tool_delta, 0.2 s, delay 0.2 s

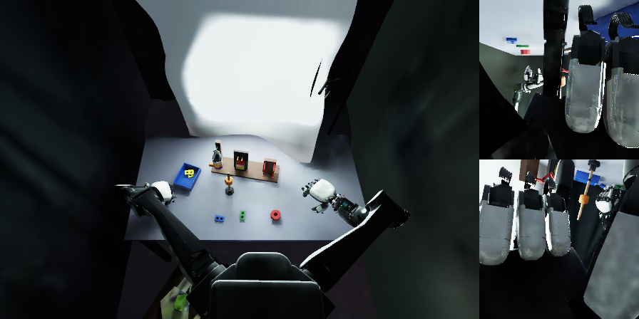R 320 1141 457, -66 73 -19, 49 22 -85, 54, tips 42 116 75, 45 36 81, 22 79 11, 36 77 -2, 48 77 -19. L -381 1229 470, -2 93 -38, 85 21 48, 41, tips 19 -106 82, 20 -39 84, 16 -73 18, 32 -72 8, 49 -71 -4. Camera 1248, 0 86 51, 100 0 0

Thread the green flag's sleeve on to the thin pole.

R500500500500500500506t500500500i500501500 L500499507500499500459t502514497i501489496
